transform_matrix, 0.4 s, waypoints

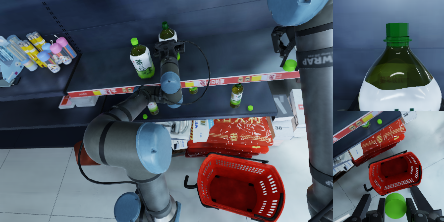R 499 -98 277, -1 0 -100, -18 -98 0, 31. L 730 386 111, 91 41 -8, 41 -91 0, 87. Camera 71 0 674, 42 35 -83, 38 -91 -19
right matrix: 0.984 -0.178 -0.009 0.499 -0.178 -0.984 0.003 -0.098 -0.009 -0.001 -1.000 0.277; gripper: 0.031
left matrix: 0.078 0.412 0.908 0.730 0.032 -0.911 0.411 0.386 0.996 -0.003 -0.084 0.111; gripper: 0.087

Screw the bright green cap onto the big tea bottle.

right matrix: 0.984 -0.178 -0.009 0.499 -0.178 -0.984 0.003 -0.098 -0.010 -0.001 -1.000 0.277; gripper: 0.000
left matrix: 0.079 0.413 0.908 0.735 0.033 -0.911 0.411 0.387 0.996 -0.003 -0.085 0.110; gripper: 0.088
